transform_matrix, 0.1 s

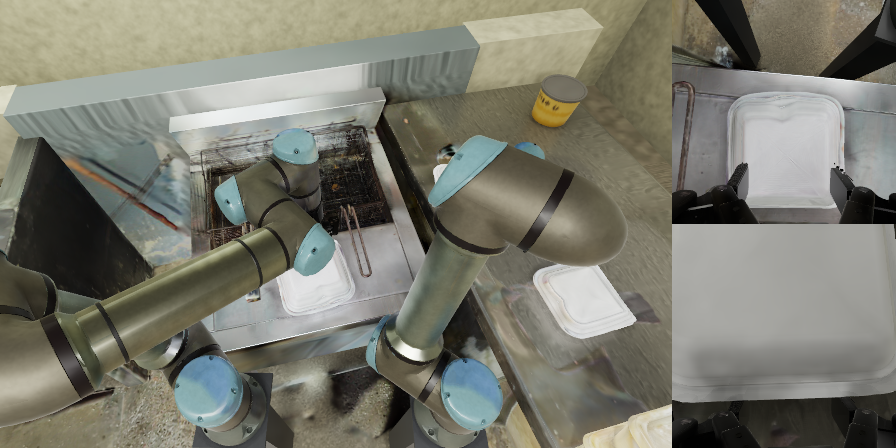R 533 -421 35, 17 1 -98, 8 -100 0, 69. L 319 70 203, -7 -2 -100, -30 95 0, 69. Camera -150 -7 982, 57 2 -82, 1 -100 -1
right matrix: 0.982 0.075 0.174 0.533 0.074 -0.997 0.013 -0.421 0.175 0.000 -0.985 0.035; gripper: 0.069
left matrix: -0.950 -0.304 -0.068 0.319 -0.303 0.953 -0.023 0.070 0.072 -0.001 -0.997 0.203; gripper: 0.069

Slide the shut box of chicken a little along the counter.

right matrix: 0.983 0.067 0.174 0.545 0.066 -0.998 0.012 -0.418 0.174 -0.001 -0.985 0.034
left matrix: -0.950 -0.304 -0.067 0.319 -0.303 0.953 -0.023 0.070 0.071 -0.001 -0.997 0.203
